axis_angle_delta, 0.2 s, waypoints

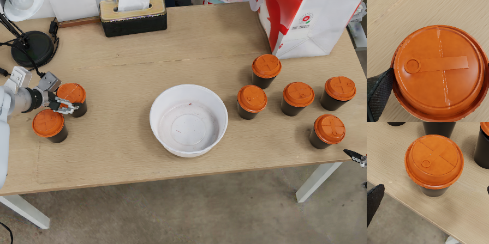R 492 -462 134, 66 39 -64, 51 -86 0, 97. L 771 323 74, 45 -45 -77, -71 -70 0, 86. Camera 175 54 1004, 44 -6 -89, -13 -99 0

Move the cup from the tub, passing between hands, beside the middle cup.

right position: 0.0 0.0 -0.1; rotation: -0.25 0.12 -0.96 0.1; gripper: 9.8
left position: 0.0 0.0 0.0; rotation: 0.95 -0.20 0.23 0.1; gripper: 5.0
